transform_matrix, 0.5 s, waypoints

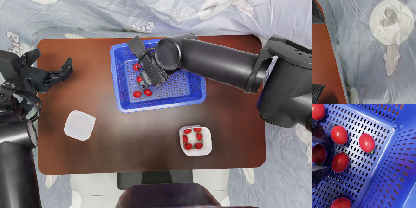R 286 12 29, -1 1 -100, 52 -85 -1, 48. L 369 342 162, 77 -21 -60, -28 -96 -2, 103. Camera 169 23 788, 2 -3 -100, -2 -100 3
right matrix: 0.855 0.519 -0.006 0.286 0.519 -0.855 0.005 0.012 -0.002 -0.007 -1.000 0.029; gripper: 0.048
left matrix: 0.571 -0.279 0.772 0.369 -0.185 -0.960 -0.210 0.342 0.800 -0.023 -0.600 0.162; gripper: 0.103

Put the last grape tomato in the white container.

right matrix: 0.854 0.520 -0.007 0.284 0.521 -0.854 0.004 0.012 -0.004 -0.007 -1.000 0.030; gripper: 0.030
